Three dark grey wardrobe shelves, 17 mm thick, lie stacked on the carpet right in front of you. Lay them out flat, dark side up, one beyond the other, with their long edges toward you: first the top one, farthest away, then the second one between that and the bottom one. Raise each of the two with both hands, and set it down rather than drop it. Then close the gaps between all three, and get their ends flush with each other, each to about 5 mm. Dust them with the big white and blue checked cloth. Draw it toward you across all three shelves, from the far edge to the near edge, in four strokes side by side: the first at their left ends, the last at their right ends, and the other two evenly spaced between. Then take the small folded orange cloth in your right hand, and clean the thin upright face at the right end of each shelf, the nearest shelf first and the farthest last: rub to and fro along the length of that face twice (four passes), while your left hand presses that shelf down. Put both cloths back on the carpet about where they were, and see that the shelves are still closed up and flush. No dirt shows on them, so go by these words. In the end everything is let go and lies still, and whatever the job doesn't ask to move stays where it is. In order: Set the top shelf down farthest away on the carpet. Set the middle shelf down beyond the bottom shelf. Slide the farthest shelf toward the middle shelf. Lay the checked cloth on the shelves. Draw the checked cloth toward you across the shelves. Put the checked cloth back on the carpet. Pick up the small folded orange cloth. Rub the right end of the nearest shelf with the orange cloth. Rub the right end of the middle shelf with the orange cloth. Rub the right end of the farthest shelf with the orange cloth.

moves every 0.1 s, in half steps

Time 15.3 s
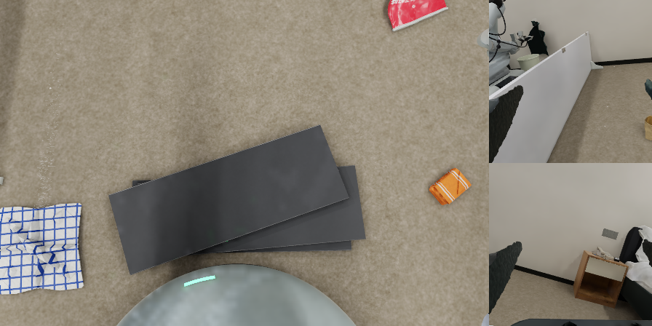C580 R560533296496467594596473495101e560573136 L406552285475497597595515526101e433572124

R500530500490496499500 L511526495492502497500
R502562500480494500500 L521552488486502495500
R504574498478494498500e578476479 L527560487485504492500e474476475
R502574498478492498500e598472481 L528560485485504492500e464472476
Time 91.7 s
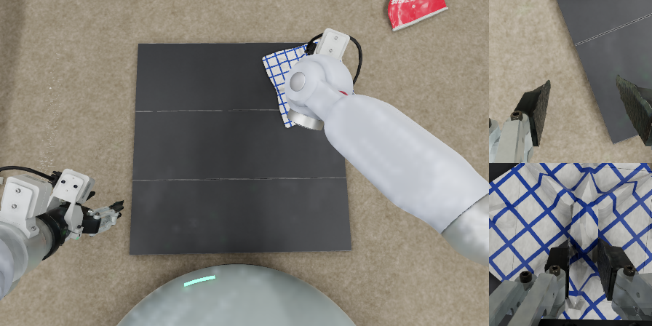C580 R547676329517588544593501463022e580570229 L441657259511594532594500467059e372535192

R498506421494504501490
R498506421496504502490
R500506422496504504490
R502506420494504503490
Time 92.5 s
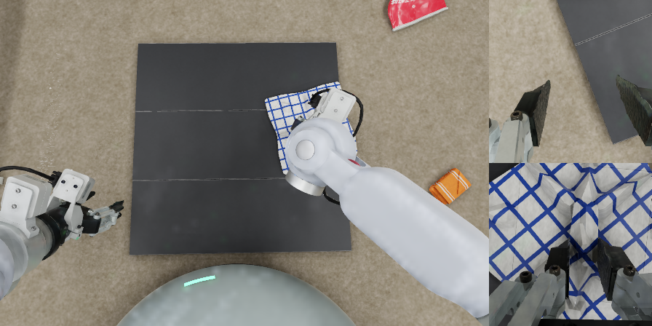C580 R547677300517591538590501457022e591575211 L441657259511594532594500467059e372535192

R502504422494504503490
R504504422494506501490
R500504422496506502490
R500506422494504501490e515506445
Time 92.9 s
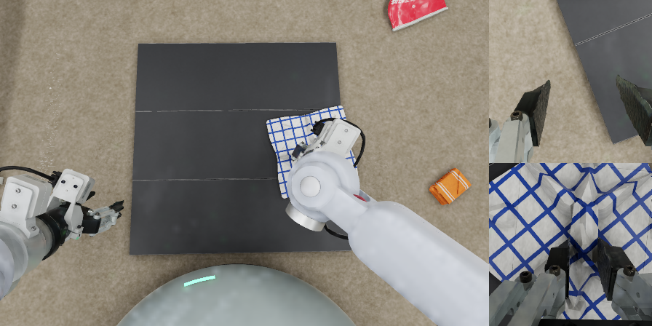C580 R548677286518592535588501453022e595575202 L441657259511594532594500467059e372535192

R502504422494504501490e514506443
R502504420494504503490
R502504420494504503490
R504504420
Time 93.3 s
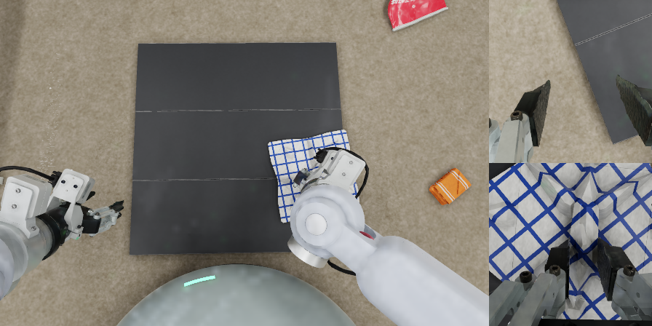C580 R548677273517593532587501451022e598575194 L441657259511594532594500467059e372535192

R502504418496502502490
R502506418
R502504420e513494447
R502504418e511494445
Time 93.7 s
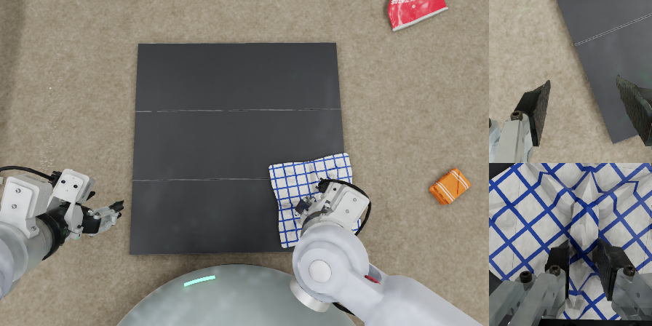C580 R548677257517594531587501450022e602574184 L441657259511594532594500467059e372535192

R503504424
R503504450
R502504458
R502504458
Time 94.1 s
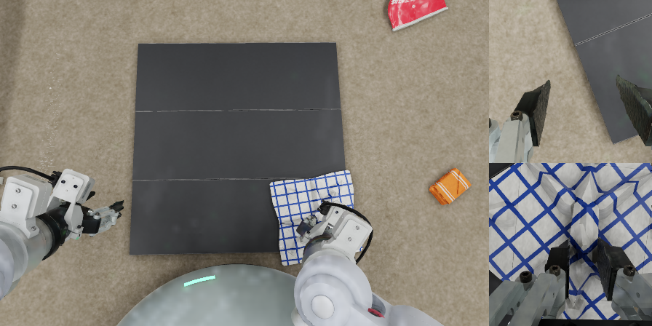C580 R549677248517594531586501450022e604572178 L441657259511594532594500467059e372535192

R502504456
R501504466
R501504472
R500504476
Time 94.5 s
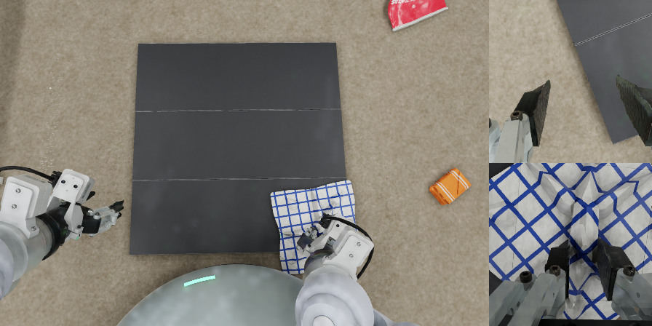C580 R549677243517594530586501450022e605571175 L441657259511594532594500467059e372535192

R500502478e498500482
R500500480e498500482
R498500478
R500498480
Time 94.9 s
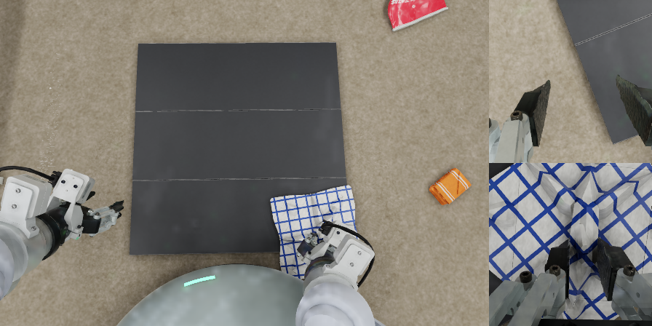C580 R549677240517594530587501450022e605571172 L441657259511594532594500467059e372535192

R501500486
R501502492
R501502494
R503502494
R503502494
R501502494
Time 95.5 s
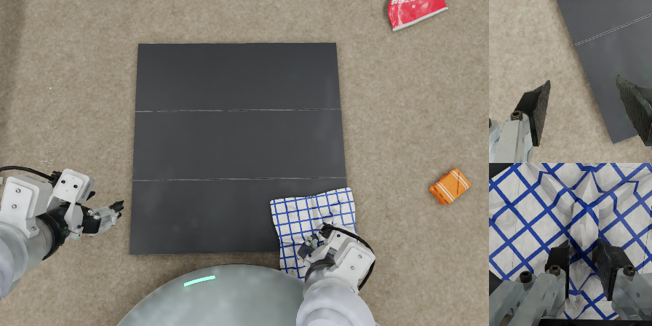C580 R549677239517594530587501450022e606570172 L441657259511594532594500467059e372535192

R500502496
hold
hold
R500500498500502500518 L530500501500504500500
R500498498500502500518 L560500502
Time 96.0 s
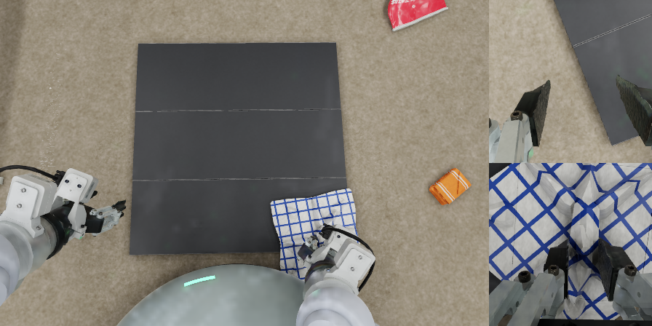C580 R549677238517594530586500450029e606570171 L444657259511594532594501466059e373537194

R500496500500500500515 L574500501500506498500
R498492504500500500523 L570500499500508498500
R500490504500500500520 L570500501500508500500
R499492506502500500513 L570500499498506500500
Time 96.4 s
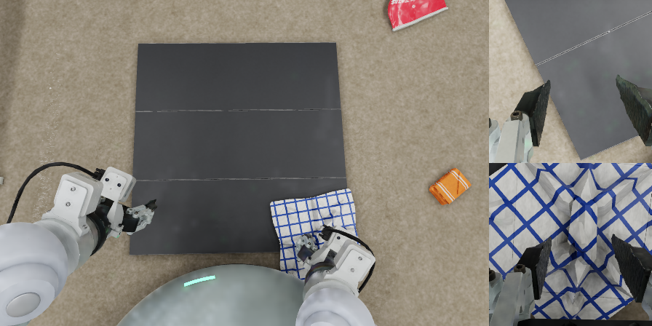C580 R549676238517594529586500450056e606570171 L459657260513594532592501461059e379543200

R501476508502500500506 L571500497498506500500e532522543
R501462508 L570500501500506500500e534520547
R499458510 L566500504500506500500
R509458515502502500500 L564502502500506500500
